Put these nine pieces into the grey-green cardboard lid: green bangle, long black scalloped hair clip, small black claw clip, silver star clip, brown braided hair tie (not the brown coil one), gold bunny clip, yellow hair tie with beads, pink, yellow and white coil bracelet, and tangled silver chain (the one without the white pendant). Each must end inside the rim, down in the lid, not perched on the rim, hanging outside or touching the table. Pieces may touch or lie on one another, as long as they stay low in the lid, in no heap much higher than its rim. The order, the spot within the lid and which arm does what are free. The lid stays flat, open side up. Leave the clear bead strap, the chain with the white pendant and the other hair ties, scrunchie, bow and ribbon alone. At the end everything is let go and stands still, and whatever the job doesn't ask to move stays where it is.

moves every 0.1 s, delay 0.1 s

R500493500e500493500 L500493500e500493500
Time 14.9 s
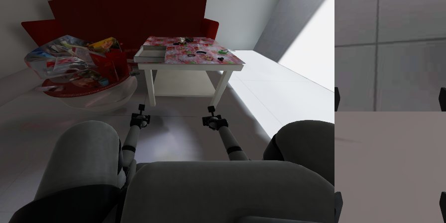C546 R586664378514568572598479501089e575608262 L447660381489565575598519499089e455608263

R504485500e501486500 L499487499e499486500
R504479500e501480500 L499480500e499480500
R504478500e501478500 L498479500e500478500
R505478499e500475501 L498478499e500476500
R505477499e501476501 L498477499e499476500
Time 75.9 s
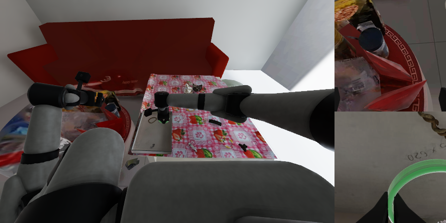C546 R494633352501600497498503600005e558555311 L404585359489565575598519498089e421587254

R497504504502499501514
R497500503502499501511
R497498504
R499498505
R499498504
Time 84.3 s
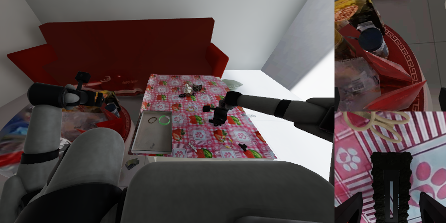C546 R582638357499600498541502591052e607547287 L404585359489565575598519498089e421587254

R499500502501500500494
R499500501500500500489
R499500500500500500489
R499500500500500500489
R499500500500500500489
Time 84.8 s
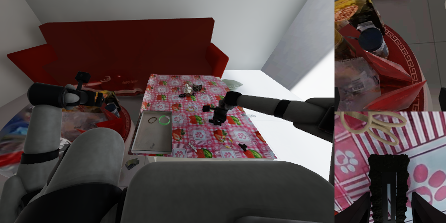C546 R581638357499600499541501591035e607548287 L404585359489565575598519498089e421587254

R499500500500500500489
R499500499500500500489
R498500500500500500489
R499500500500500500494
R499500500500500500494
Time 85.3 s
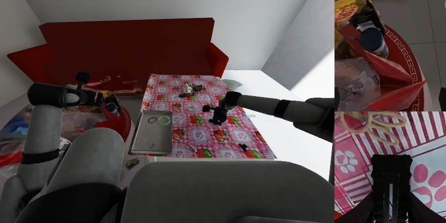C546 R581638357499600499541501591029e607547287 L404585359489565575598519498089e421587254

R498485500500499500494
R498470500500499500505
R500460500
R504456502
R503473500
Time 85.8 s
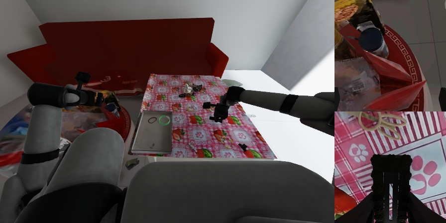C546 R581629357499600500540501592029e608543286 L404585359489565575598519498089e421587254

R501490499
R500499497
R500501495
R500500496
R500500496
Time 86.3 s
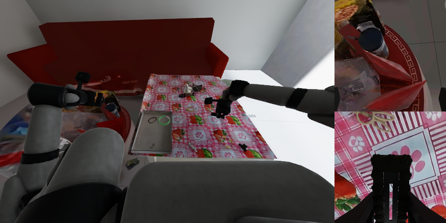C546 R581623359500600501540499592029e608539285 L404585359489565575598519498089e421587254

R500500497
R500500496
R500500496
R500500496
R500500497
R500500497
R500500497
R500500498
R500500498
R500500498
R500500498
R500499498
R500499498
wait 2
R499499499
R498499499
R488498497500498500500
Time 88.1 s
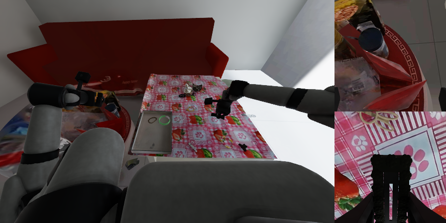C546 R581623358500600500540500591029e608539285 L404585359489565575598519498089e421587254

R480498496500497500500
R464497494500494500500
R451496494501492501500
R435494492502489501500
R430493492502489500500
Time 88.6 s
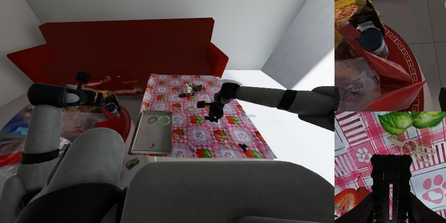C546 R566624352499600497534503594029e605541289 L404585359489565575598519498089e421587254

R423493490502488500500
R421492491503487501500
R419492490503486501500
R420492490502487501500
R419492490502487501500
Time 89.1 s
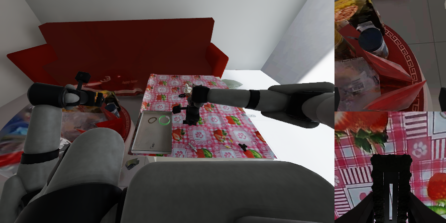C546 R530623344499600496514504599029e590546301 L404585359489565575598519498089e421587254

R422492490502488500500
R421493488502488500500
R419492487502488501500
R421496486501491501500
R424499486501493501500e432498506
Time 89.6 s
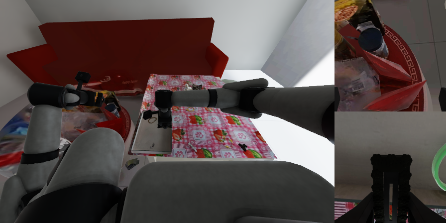C546 R493621338500600498496502600029e564549311 L404585359489565575598519498089e421587254

R443516489501495501500e447507500
R462532493502496501500
R483533499
R496528499
R498513503501500501514
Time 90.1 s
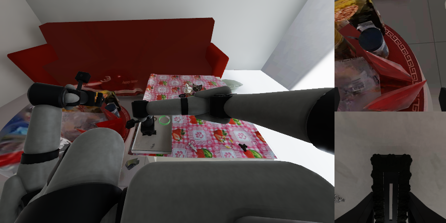C546 R474632333500600497491503600029e544555311 L404585359489565575598519498089e421587254

R497505504501500501514
R496500503502499501510
R496498503
R496498503e497495501
R497499503e497495501
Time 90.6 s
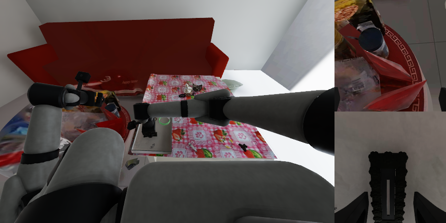C546 R474635334500600498491502600041e544557310 L404585359489565575598519498089e421587254

R497499502
R498497504
R497497504
R497497504
R497497504
R497497504
R497497504
R498498503
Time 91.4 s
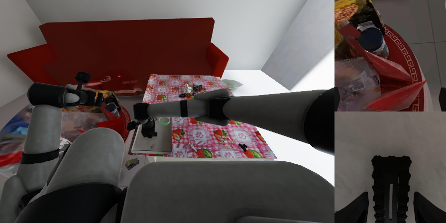C546 R474635333500600498490502600041e544557310 L404585359489565575598519498089e421587254

R499499502
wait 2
R500497499
R500496499
R501487500500501500500
R500479500
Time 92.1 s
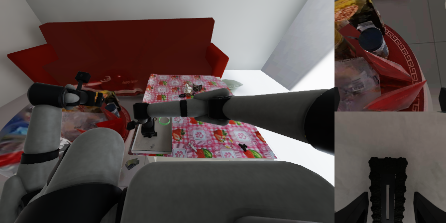C546 R473634334499600499490501599041e544556310 L404585359489565575598519498089e421587254

R507465499499505500513
R517458498499508499513
R541468495499512499507e536486504
R562482492499514499500e553485501
R580496495500517497500
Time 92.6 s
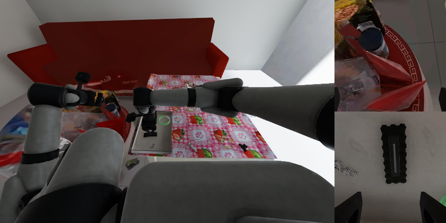C546 R481618331497600499500501600053e553549312 L404585359489565575598519498089e421587254

R585501495500519498500
R582501492500519499500
R582506488498519498500e567486473
R581506488498519499500e562465468
R582500492501518498500
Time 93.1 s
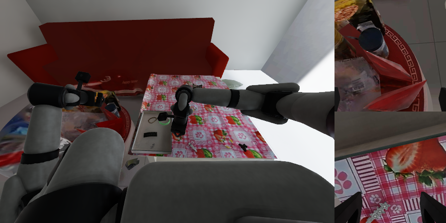C546 R518620326498600498531503595053e584548304 L404585359489565575598519498089e421587254

R581497493501518499500
R580501488499518499500
R580502486499519499500e537462449
R579502486499519500500e529462448
R579501487499518499500
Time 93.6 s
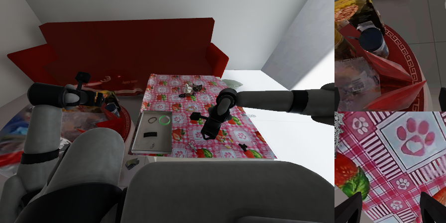C546 R556621321499600499559502581053e608532282 L404585359489565575598519498089e421587254

R578502491501518499500
R574507486499518500500
R573510485499518500500
R564512484498516500500
R555510486498513500500
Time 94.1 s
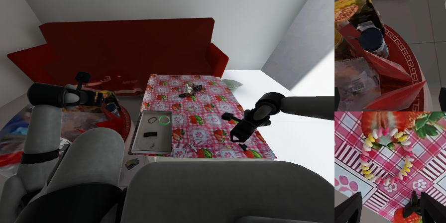C546 R592624319499600501580500560053e615521263 L404585359489565575598519498089e421587254

R539507490499509500500
R528505492499507500500
R514503494499504501500
R507501495
R502499498
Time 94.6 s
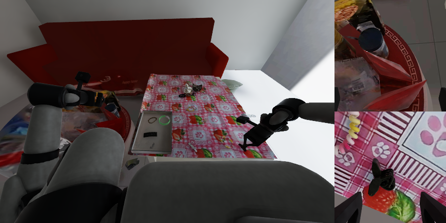C546 R607627315500600500587500549053e616520258 L404585359489565575598519498089e421587254

R501499498
R501499498
R501499498
R501499498
hold
hold
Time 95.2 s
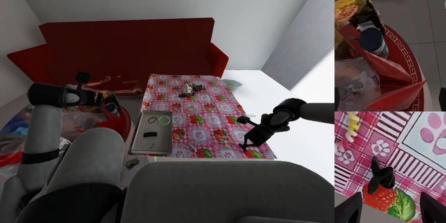C546 R608627315499600500587501549053e616520258 L404585359489565575598519498089e421587254

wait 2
R499500500
R499500499500501500500
R496505497500504500500
R494510495500506500500
R495517495500507499500
R495522497500507500500
R496521498499504500500
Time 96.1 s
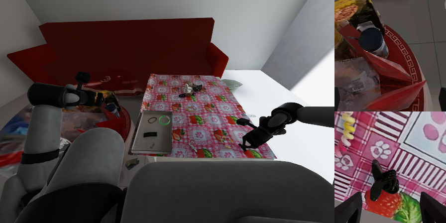C546 R607632314499600500591500541053e616522259 L404585359489565575598519498089e421587254

R497518498
R498510500
R498505500
R499501500500500500494
R498501500500500500494
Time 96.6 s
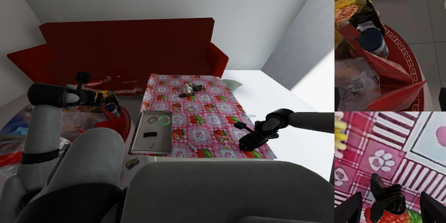C546 R606638313499600499592501539052e616526262 L404585359489565575598519498089e421587254

R498501500500500500489
R499500500500500500489
R499500500500500500489
R499500500500500500489
R499500500500500500489
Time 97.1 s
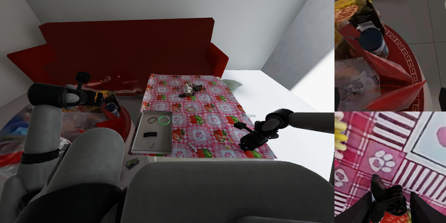C546 R606638313499600499592501539032e616526262 L404585359489565575598519498089e421587254

R499500500500500500489
R499500500500500500489
R499499501500500500494
R499499501500500500494
R499484500500500500494
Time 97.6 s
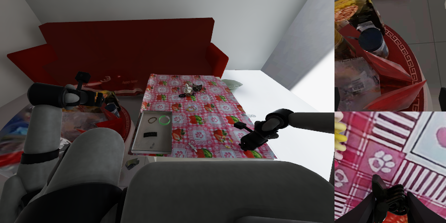C546 R606638313499600499592501539028e616525262 L404585359489565575598519498089e421587254

R499470500500500500505
R500460500
R502458500
R500474500
R499488501
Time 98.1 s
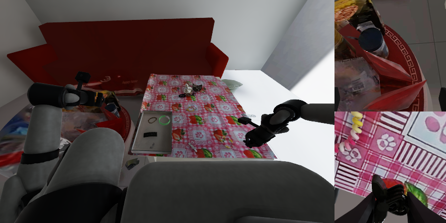C546 R606625313499600500592501539028e616519257 L404585359489565575598519498089e421587254

R499497498
R498499497
R498499497
R498499497
R498499497
R499499497
R499498497
R499499498
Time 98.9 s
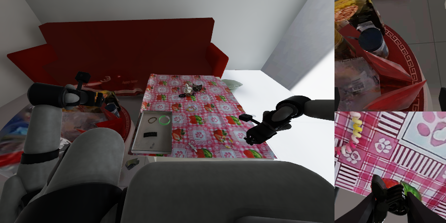C546 R606623314499600501592500539028e616518256 L404585359489565575598519498089e421587254

R500499498
R500499498
R500499498
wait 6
R498499500
R497499500500499500500
R488498501500495500500
R481498502500491499500
R466498504501485499500
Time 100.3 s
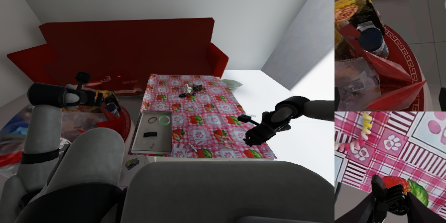C546 R603623312499600499591502542028e615518257 L404585359489565575598519498089e421587254

R453498507501481500500
R438497509501475500500
R432496509502471500500
R424496509502469500500
R423496509501469500500
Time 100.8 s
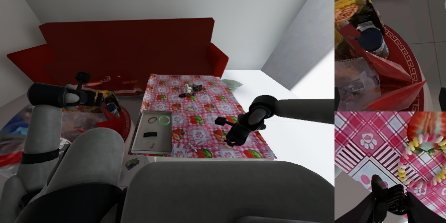C546 R576623313499600497568503574028e614523266 L404585359489565575598519498089e421587254

R421496510502468501500
R420496509501468501500
R419495507500468501500
R418495508501467501500
R420495509502468501500
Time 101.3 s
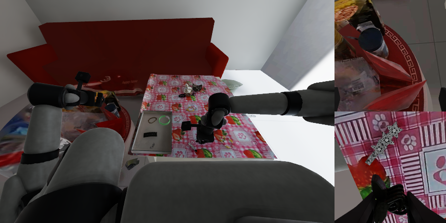C546 R539622316499600497519503598028e601533290 L404585359489565575598519498089e421587254

R420495508502468501500
R419494509502468501500
R418493508501468501500
R418493507501472501500
R418494506502476501500
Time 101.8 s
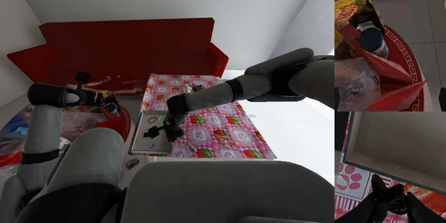C546 R502621319501600497467503594028e571530307 L404585359489565575598519498089e421587254

R421499504501482501500
R423502502501486501500
R443518501501492501500
R461533498500496501500
R483536495
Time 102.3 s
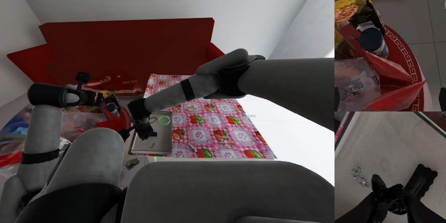C546 R470625322501600500446500584028e542531310 L404585359489565575598519498089e421587254

R492526498
R494513499501499502514
R494505501501499502514e500509500
R495501501501499501510
R497499500
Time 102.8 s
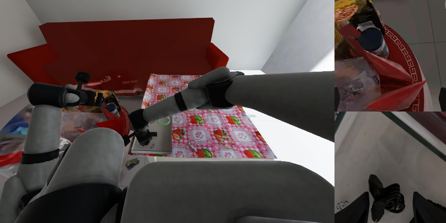C546 R468635322501600500445501584040e538540310 L404585359489565575598519498089e421587254

R498498500
R498498501
R498498501
R497498501
R497498501
R497498501
R497498500
R497498500
R497498501
R497498501
R497498500
R497498501
R497498501
R497498500
R497498501
R497498501
R497498500
R497498500
R497498500
R497498501
R497498501
R498498501
R498498501
R498497501
R498495501
R498487501500499501500
R498479500500497501500
R503467501500491501500
R510460502500486500500
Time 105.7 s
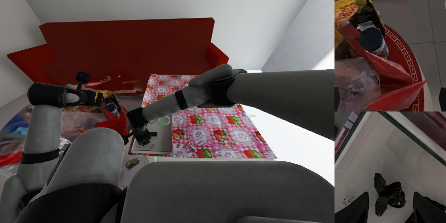C546 R467630320501600499442501581040e540536310 L404585359489565575598519498089e421587254

R528466502501478500500
R544476503502472500500
R558491501501470499500
R560497503501469500500
R558500500501468500500
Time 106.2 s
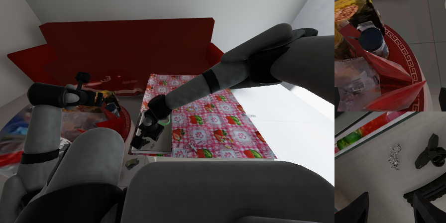C546 R485620318500600498411501546040e557519307 L404585359489565575598519498089e421587254

R557500499501468501500
R554499498501467501500e536484481
R555500498501467501500e532487482
R554504497500468501500
R554507496500468501500
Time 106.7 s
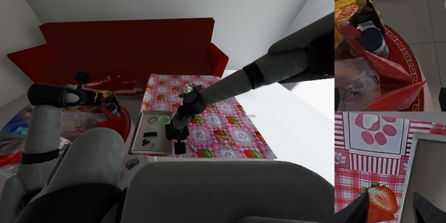C546 R513622316501600499401501487040e574511299 L404585359489565575598519498089e421587254

R546508498500470501500
R543509500500474500500
R531508499500480501500
R524506498499486501500e513504496
R513503499499492500500e511505497
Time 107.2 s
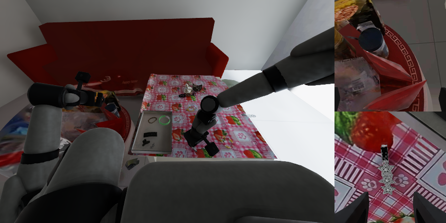C546 R534627315501600500417501444040e580509294 L404585359489565575598519498089e421587254

R506501498499497500500
hold
R498498499
R498498499
R499498499
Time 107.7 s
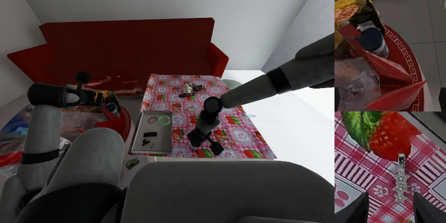C546 R537628315502600501420502440040e583510293 L404585359489565575598519498089e421587254

R499498500
R499498499
R498498499
R498498499
R498498499
R498498499
R498498499
R499498499
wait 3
R499499500
R499500500
R496503500
R494506501
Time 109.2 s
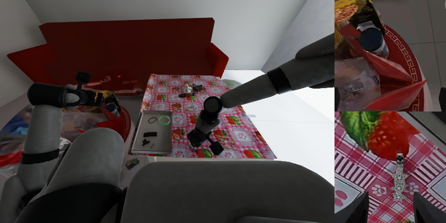C546 R537628315501600500420501440040e583511294 L404585359489565575598519498089e421587254

R492512501
R491516503
R494519503e500519510
R496519503e501519509
R500516502
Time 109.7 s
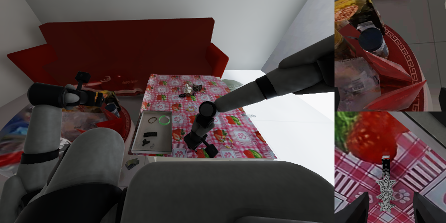C546 R533634314500600499421499439040e582516297 L404585359489565575598519498089e421587254

R501513503
R501508502
R502505502
R503502502501500499494
R503501503501500499494
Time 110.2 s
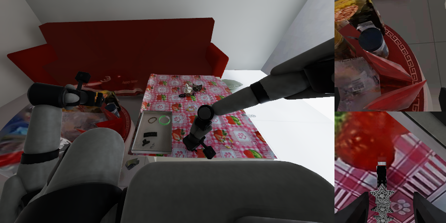C546 R532638314499600498420499439040e582520299 L404585359489565575598519498089e421587254

R502501502501500499489
R501501501501500500489
R501501501501500500489
R501501501501500500489
R502501501500500499489
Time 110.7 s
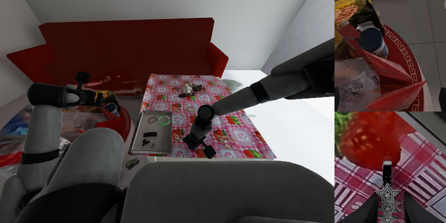C546 R533638315500600499421499439020e582520299 L404585359489565575598519498089e421587254

R502501501500500499491
R501501500500500499493
R501501501501500499495
R501501501501500499495
R501486500500500500504
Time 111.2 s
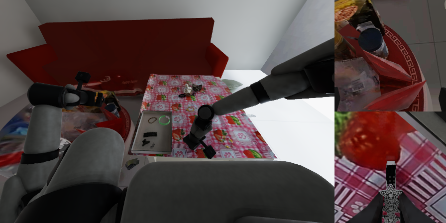C546 R533638315500600500421499439015e582520299 L404585359489565575598519498089e421587254

R501471500
R502461501
R501459505
R501475502
R501491501
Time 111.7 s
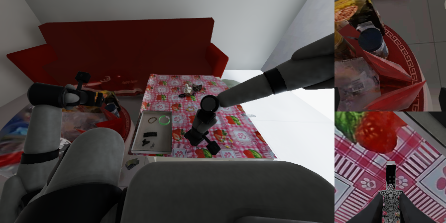C546 R533625315500600500421500438015e583512294 L404585359489565575598519498089e421587254

hold
hold
hold
R499500500
R498499501500502500500
R491499505500504499500
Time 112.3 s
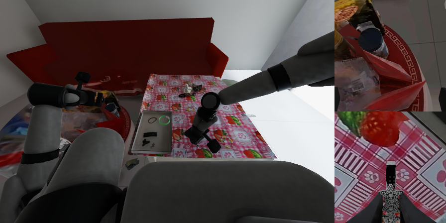C546 R533624315500600500421500439015e583510294 L404585359489565575598519498089e421587254

R486498509500505499500
R472497518501508499500
R463497522501512499500
R449496527501516500500
R443496529501518500500
